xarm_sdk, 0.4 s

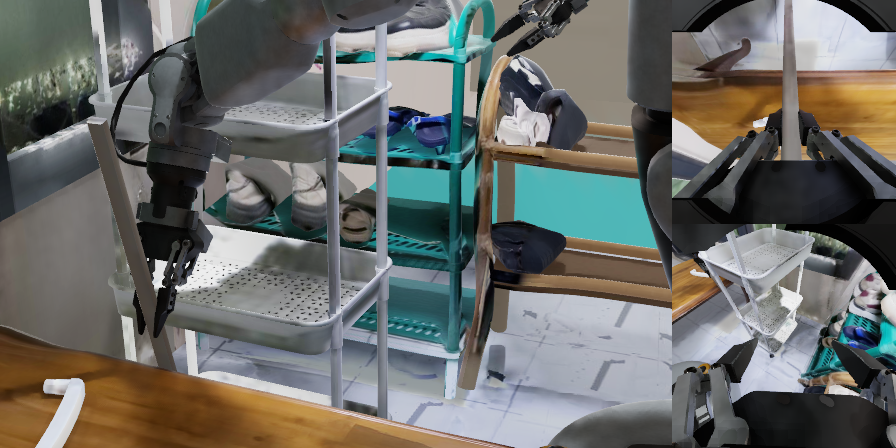R 292 -450 361, 74 30 -60, 38 -92 1, 98. L 599 197 150, 5 42 -91, -99 12 0, 20. Camera 72 1229 736, 26 -89 -37, -96 -28 0
right.set_servo_cartesian([292.5, -450.5, 361.4, 179.2, -53.1, 23.0])
right.set_gripper_position(850)
left.set_servo_cartesian([598.9, 197.1, 150.4, -179.7, 24.9, -96.7])
left.set_gripper_position(175)

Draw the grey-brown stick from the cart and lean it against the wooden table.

left.set_servo_cartesian([597.4, 195.8, 149.0, -180.1, 24.6, -97.3])
left.set_gripper_position(382)
